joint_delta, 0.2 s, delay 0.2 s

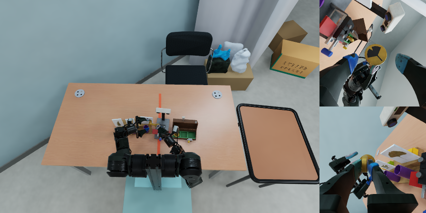R joints -4 11 -25 78 74 30 -3, 311 -8 197, 80 60 5, 26 -27 -92, 8. L joints -11 -4 -16 76 -80 26 76, 329 64 193, 45 -84 -30, 52 -3 85, 63. Camera -179 -37 1311, 50 2 -87, 1 -100 -1

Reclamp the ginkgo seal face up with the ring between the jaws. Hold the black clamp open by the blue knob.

R500500500500500500500492 L487513513480511490482501
